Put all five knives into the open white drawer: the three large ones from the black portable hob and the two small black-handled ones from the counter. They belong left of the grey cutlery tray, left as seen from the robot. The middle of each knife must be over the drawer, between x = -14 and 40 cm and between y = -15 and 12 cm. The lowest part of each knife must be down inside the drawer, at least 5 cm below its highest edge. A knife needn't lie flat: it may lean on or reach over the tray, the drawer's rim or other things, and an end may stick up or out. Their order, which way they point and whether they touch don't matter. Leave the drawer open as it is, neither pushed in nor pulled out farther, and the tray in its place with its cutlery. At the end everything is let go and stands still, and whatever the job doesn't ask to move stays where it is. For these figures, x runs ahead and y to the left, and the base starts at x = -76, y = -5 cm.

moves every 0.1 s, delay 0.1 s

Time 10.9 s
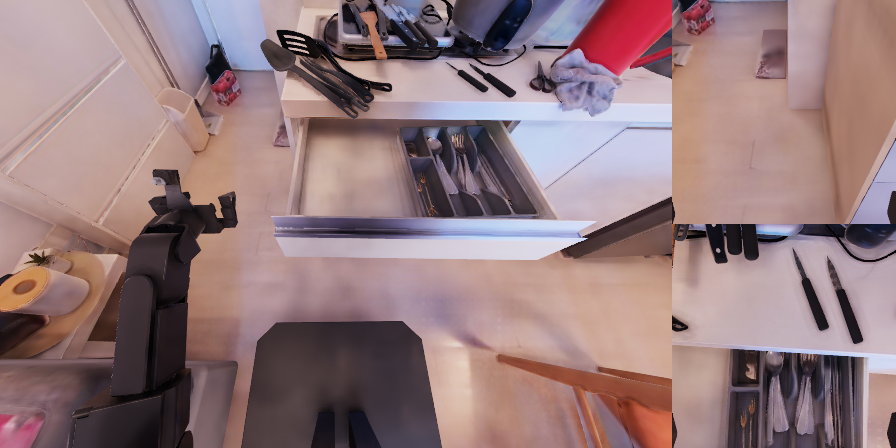C560 R574501356496581558600500507099e626485275 L431597325497537593600501503099e428603207

B521505501
B521505501
B520505501
B520505501
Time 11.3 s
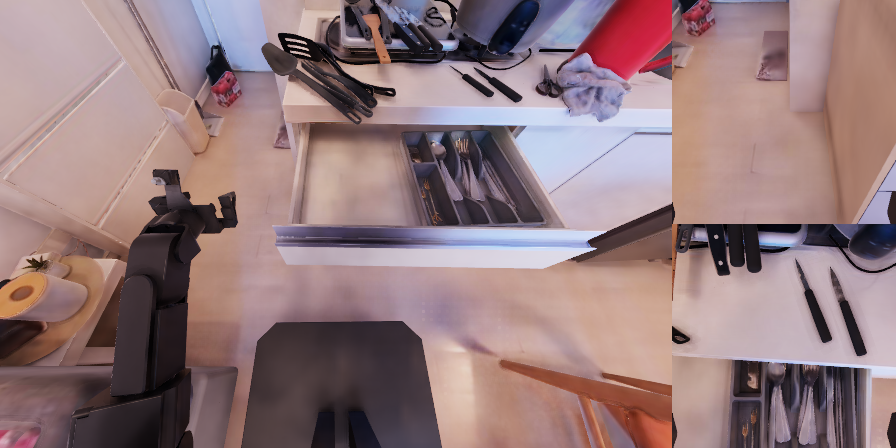C561 R573502357497581558600500506099e624486276 L430598327497537593600501502099e426605208

B520506502
B520506502
B520506501
B520505501
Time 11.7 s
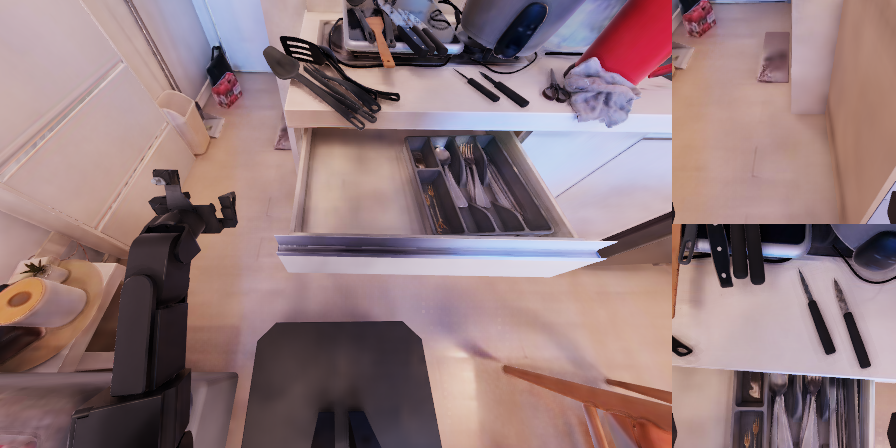C560 R573504355497581558600500505099e623488274 L429600327498537593600501502099e425607208

B520505501
B520505501
B521505501
B521506501
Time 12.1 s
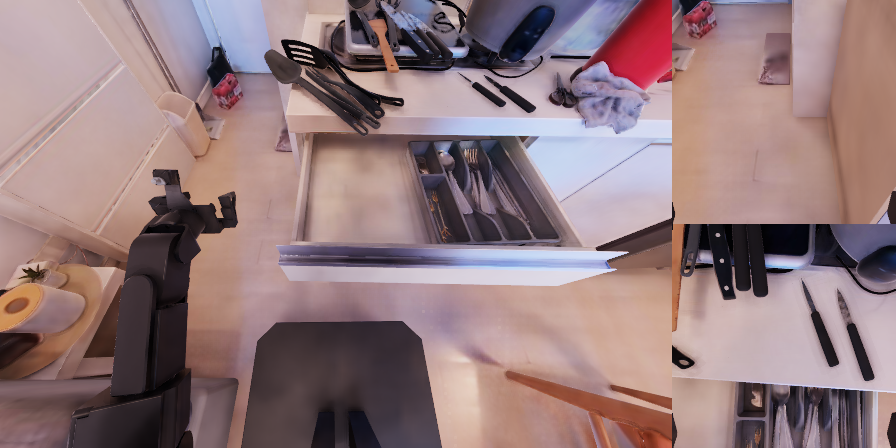C560 R577501355497581558600500506099e627485274 L433597326498537593600501502099e430603207

B521506501
B520506501
B520505501
B520505501
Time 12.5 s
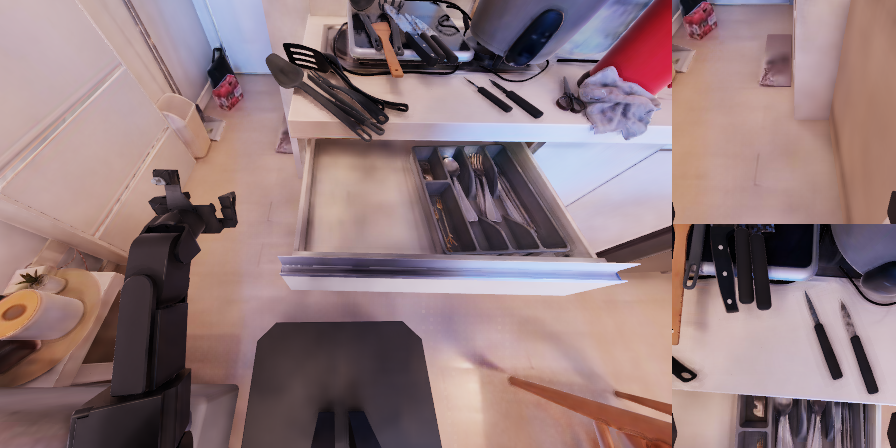C559 R575500359496581558600500506099e626484279 L431596330497537593600501503099e429603211

B520505501
B520505501
B521505501
B521505502
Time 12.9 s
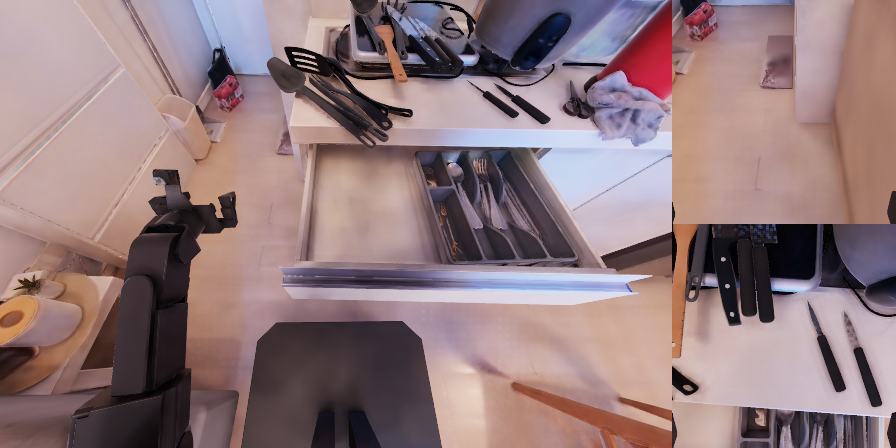C560 R574502357496581558600500506099e625486276 L430598327497537593600501503099e427604208

B516504501
B511503501
B506502500
hold
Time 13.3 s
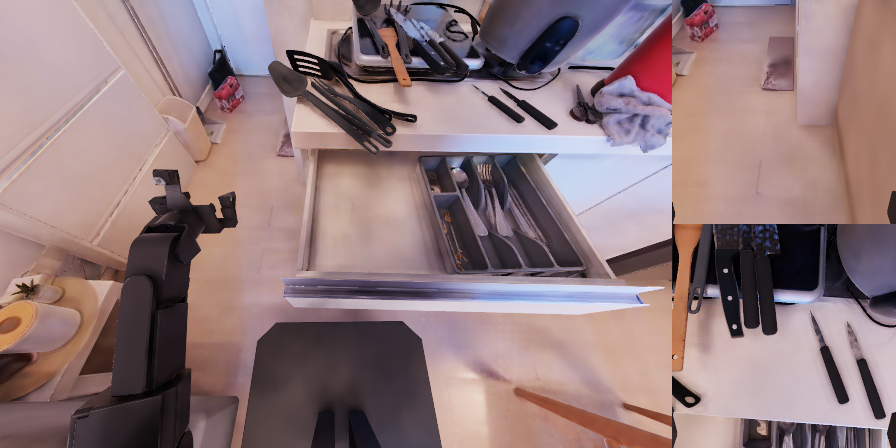C560 R576504359497581558600500506099e627488278 L433600330497537593600501502099e430606211

hold
hold
R498511510499499500460
R497522520499499500460
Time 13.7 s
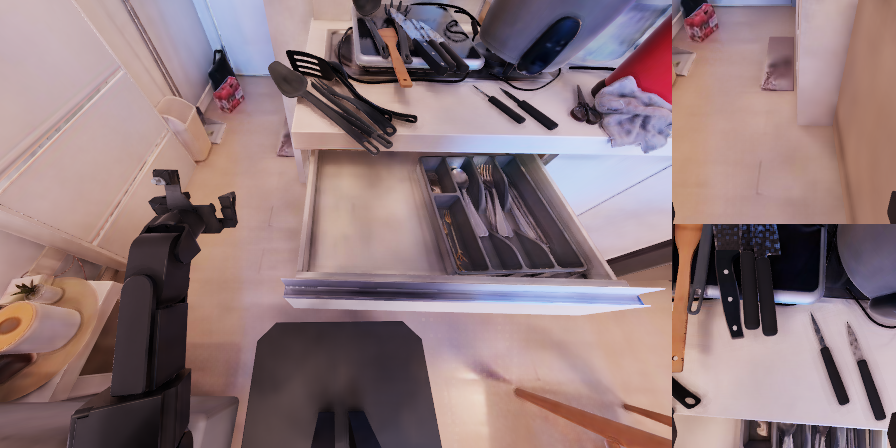C560 R576504359496581559600499507085e627488278 L433600329497537593600501502099e430606211

R498522518497500500460
R496525518497499500472e491497510
R495524522498499500487e490496510
R499527526498500498500
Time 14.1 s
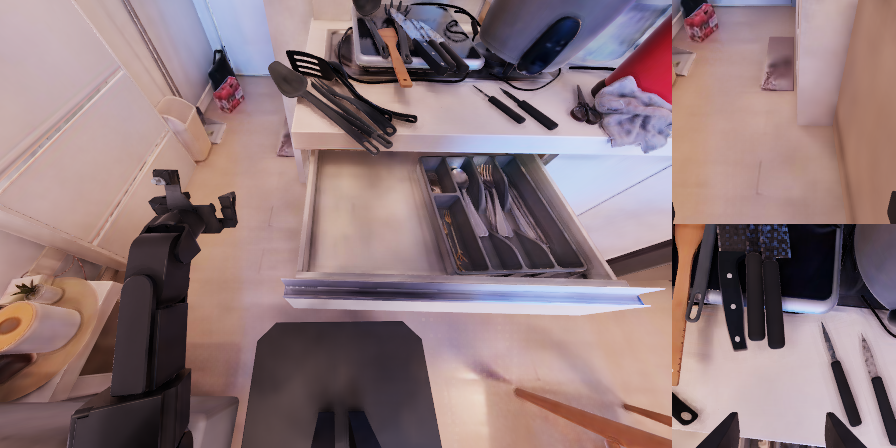C560 R575515366495583556600500509036e625490282 L433600329497537593600501502099e430606211

R497516519
R497523518497500501500
R497525523498499501500
R495531528497499500500e485508519
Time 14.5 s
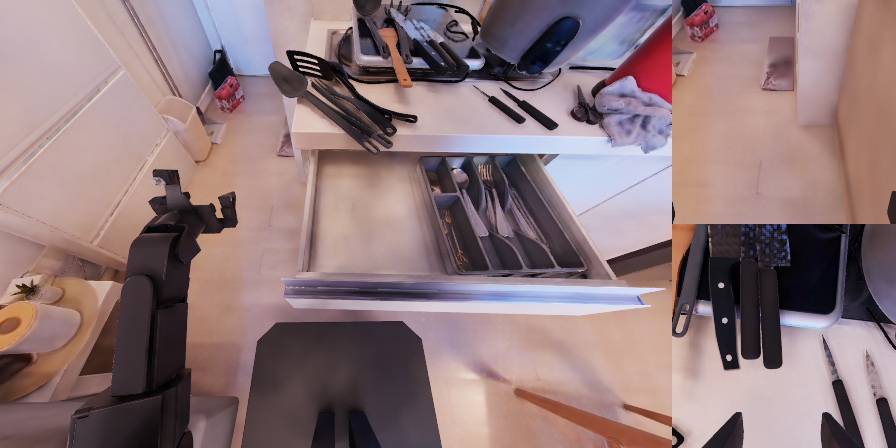C560 R574521374494582556599499511036e622491286 L433600329497537593600501502099e430606211

R497523518e489503513
R499521518
R498524522499500500500
R495534526497499500500
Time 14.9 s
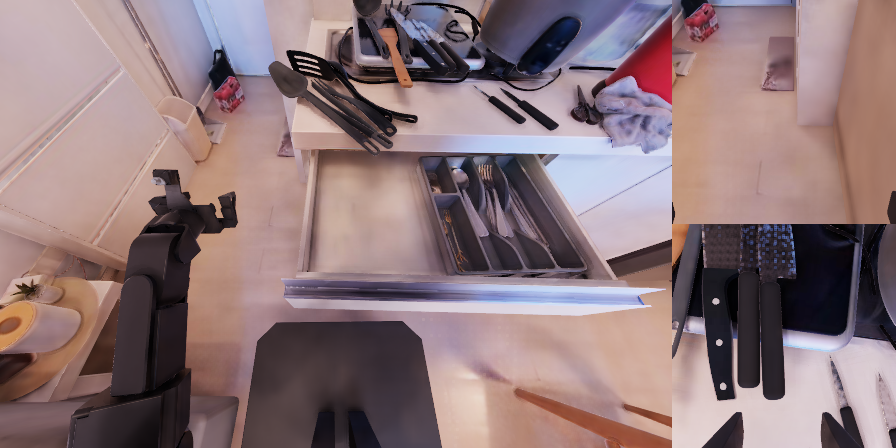C560 R572529382493583555599499513036e618493291 L433600329497537593600501502099e430606211

R497525518
R499522519498500500500
R498523523
R497530525497500500500
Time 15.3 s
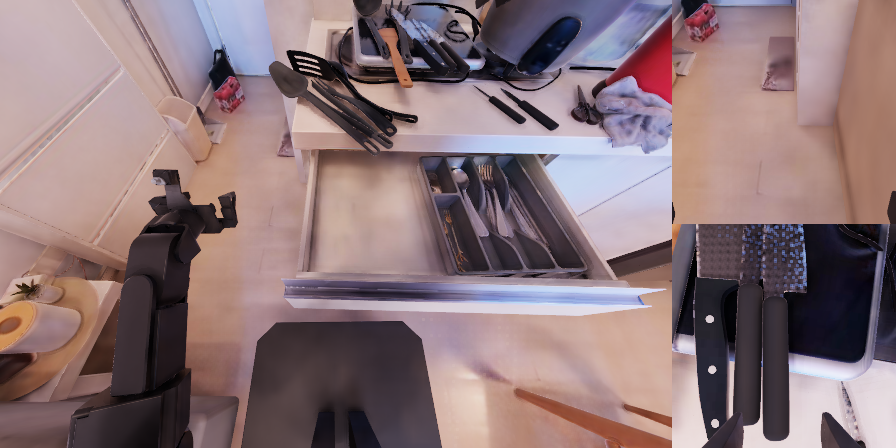C560 R571537390492584554599499516036e614497296 L433600329497537593600501502099e430606211

R497526517497500500500
R501518516
R501515514499501500500
R499517512
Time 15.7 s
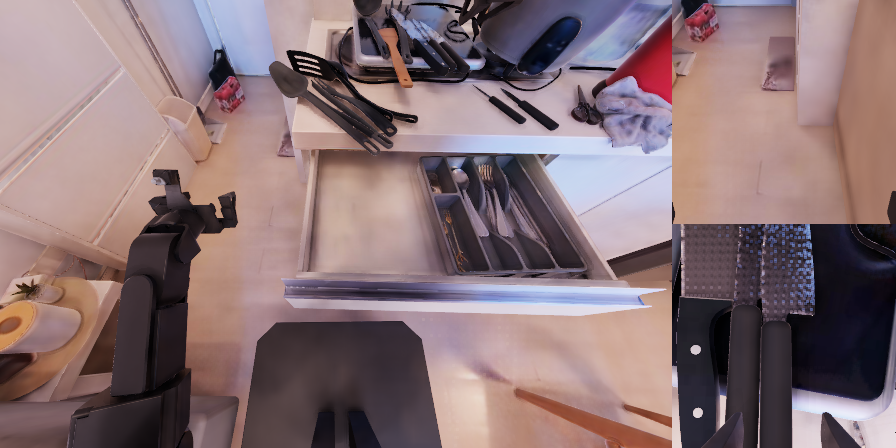C560 R570544395491585552599500517036e609500301 L433600329497537593600501502099e430606211

R498516510
R499512508499500500500
R500511508
R500510507499500499500
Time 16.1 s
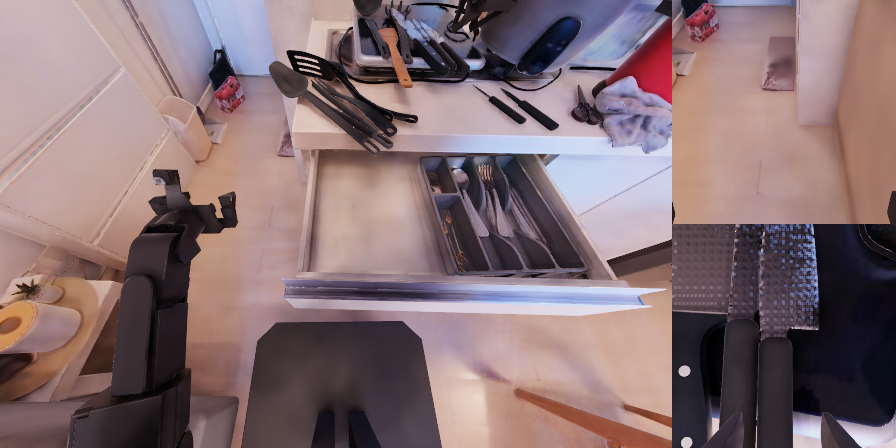C560 R569547398491585551598500518036e606502303 L433600329497537593600501502099e430606211

R498511507
R498511506e493510506
R499510505e495510505
R498508503
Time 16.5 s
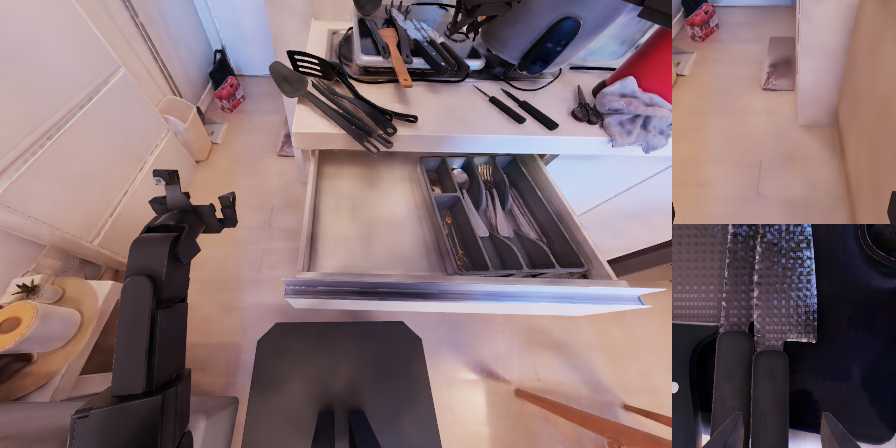C560 R569550400492586551598499518036e605504304 L433600329497537593600501502099e430606211

R498503502
R498501502
R498501502
R498501502
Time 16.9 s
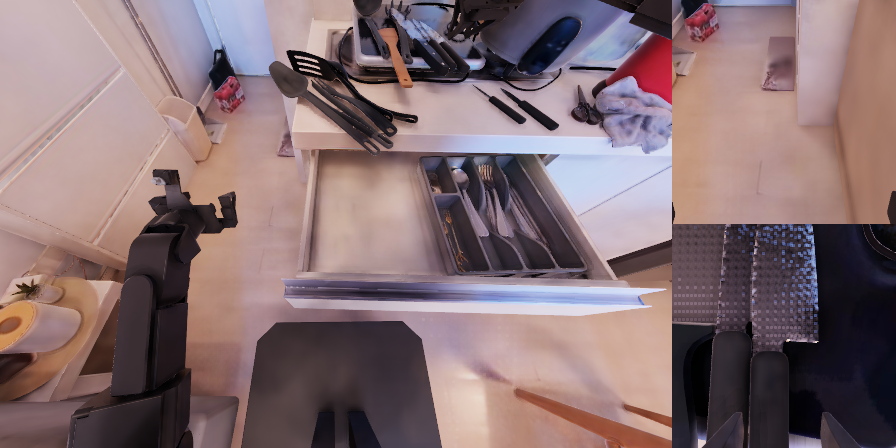C560 R569551400492586550598499518036e604505305 L433600329497537593600501502099e430606211

R498502501
R499502500
R500502500
hold
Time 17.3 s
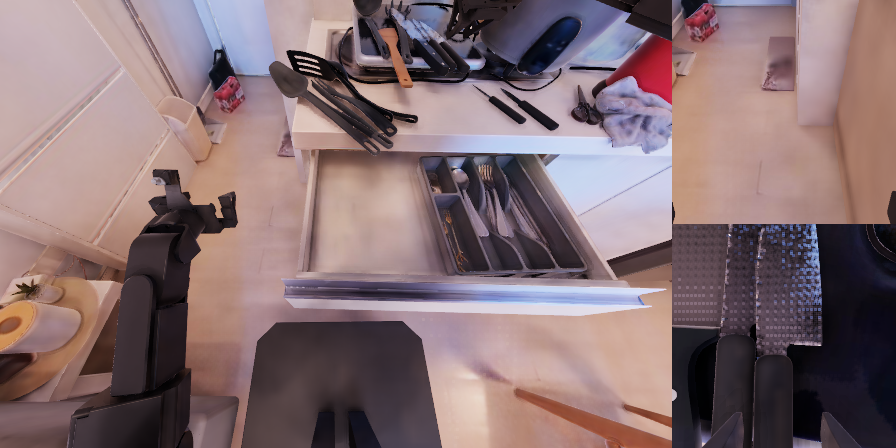C560 R569551401491586550598499518036e604505305 L433600329497537593600501502099e430606211

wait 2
R501504500
R502506500
R503507500499501501500
R504507501
R504507501
